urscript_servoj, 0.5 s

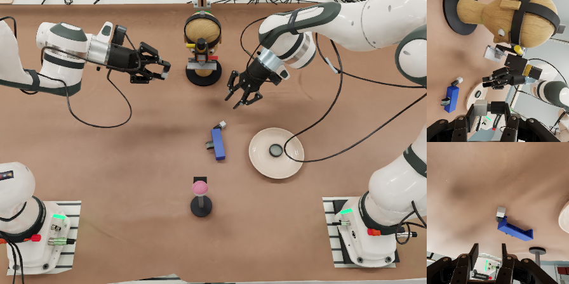R joints 4 26 29 -121 48 129 40, 389 -102 119, -42 61 -67, -75 -65 -13, 40. L joints 20 3 -45 -137 -89 125 24, 425 122 257, -1 -91 -42, 33 -40 85, 48. Camera -202 -9 1072, 42 -2 -91, -3 -100 1
servoj([0.0666, 0.4485, 0.5013, -2.1072, 0.8318, 2.2551, 0.6965]) # right
rq_move(139) # right
servoj([0.3443, 0.0579, -0.7878, -2.3892, -1.5534, 2.1860, 0.4207]) # left
rq_move(116) # left

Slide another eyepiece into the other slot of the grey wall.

servoj([0.0478, 0.5925, 0.4874, -2.0964, 0.8996, 2.2842, 0.7143]) # right
rq_move(140) # right
rq_move(232) # left
